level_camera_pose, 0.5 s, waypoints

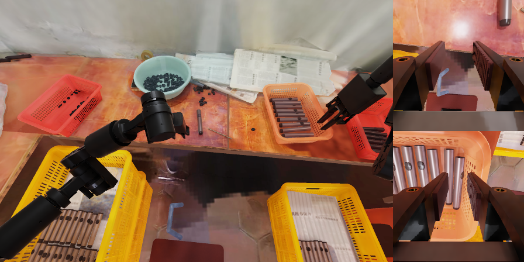R 521 604 411, -9 100 -1, 7 -1 -100, 24. L -73 662 388, 8 95 29, 100 -9 2, 35. Camera 751, 0 85 53, 100 0 0
R630651353491600499507499400024 L482665347508595529600491502035

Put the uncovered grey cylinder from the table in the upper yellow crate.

R631667356491600499501499400025 L504669364504591541600493506037
